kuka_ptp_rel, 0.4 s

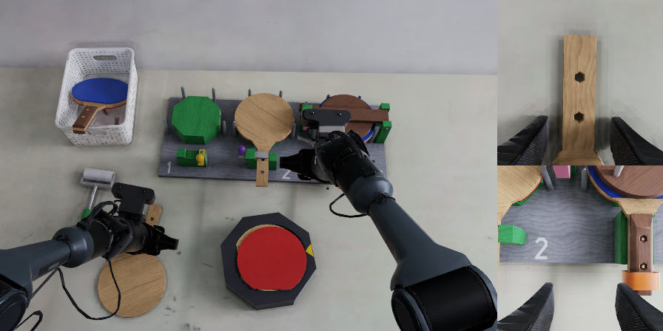R joints 22 109 -79 -11 45 28, 427 -169 127, 39 1 -92, 0 -100 -1, 45. L joints -25 107 -44 12 16 -27, 313 171 15, 31 -7 -95, -17 -99 2, 49. Camera -2 -50 946, 46 2 -89, 4 -100 0

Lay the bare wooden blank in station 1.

R: GRIP(46.4)
L: PTP_REL {A1 -0.13, A2 0.00, A3 0.01, A4 0.17, A5 -0.03, A6 -0.21}
L: GRIP(45.8)
